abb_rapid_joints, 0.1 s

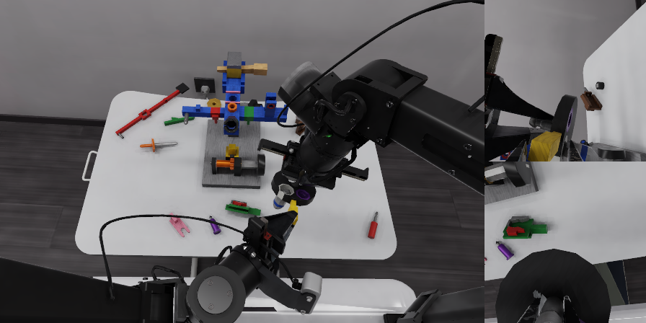R joints 40 89 76 -68 -1 54, 237 -110 210, 8 12 -99, -25 -96 -13, 14. L joints -84 92 32 48 -40 73, 154 -88 224, 70 -69 -20, -28 -1 -96, 29. Camera 0 -1 700, 48 -2 -88, 1 -100 3
T_ROB_R: MoveAbsJ [39.6,89.3,75.9,-68.1,-0.9,53.6], vmax, fine, tool0;
T_ROB_R: g_MoveTo 14.0;
T_ROB_L: MoveAbsJ [-84.1,92.3,32.1,48.0,-39.9,72.8], vmax, fine, tool0;
T_ROB_L: g_MoveTo 29.1;

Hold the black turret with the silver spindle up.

T_ROB_R: MoveAbsJ [42.3,88.8,76.3,-66.9,6.9,46.6], vmax, fine, tool0;
T_ROB_R: g_MoveTo 0.0;
T_ROB_L: MoveAbsJ [-83.8,92.4,31.9,48.7,-39.6,73.1], vmax, fine, tool0;
T_ROB_L: g_MoveTo 28.6;
